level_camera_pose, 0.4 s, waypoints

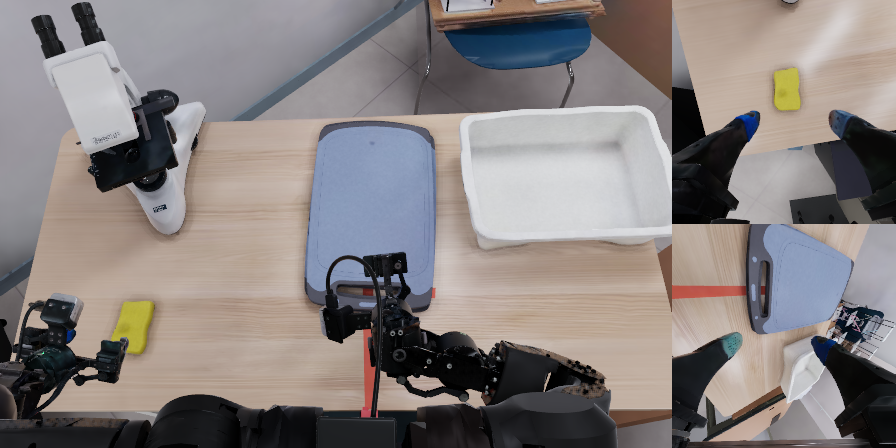R 31 830 243, -2 84 55, -9 -55 83, 93. L -435 864 188, 9 85 52, 99 0 -17, 85. Camera 994, -5 91 40, 100 6 0
R508708311498584555491445583093 L391716297509585552599500483085

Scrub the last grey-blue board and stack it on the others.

R508707311498584555493445583093 L391716297508585552599501484085
